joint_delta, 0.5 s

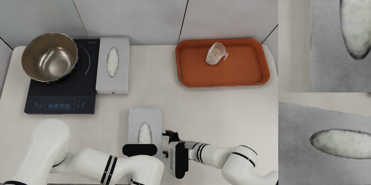R joints 16 95 -137 -99 -138 -45 137, 279 -75 41, 27 47 -84, 95 0 30, 59. L joints -70 -120 155 90 -57 -81 -108, 142 3 46, -3 1 -100, -1 -100 -1, 60. Camera 158 -1 858, 37 3 -93, 1 -100 -3

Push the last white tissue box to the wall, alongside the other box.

R582502520597593521451500 L463536506445473551546500
